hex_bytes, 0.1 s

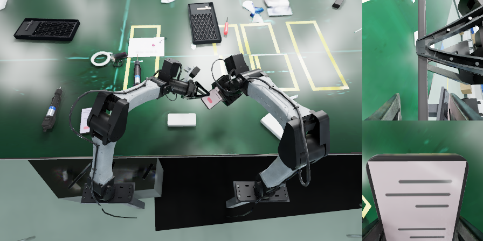R 147 706 499, -27 87 41, 59 48 -65, 64. L 84 701 490, 94 33 -9, 27 -86 -43, 43. Camera 848, -2 89 46, 100 2 0

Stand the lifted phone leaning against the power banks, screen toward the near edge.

8008008008008008007B17FF80480E80080080092F
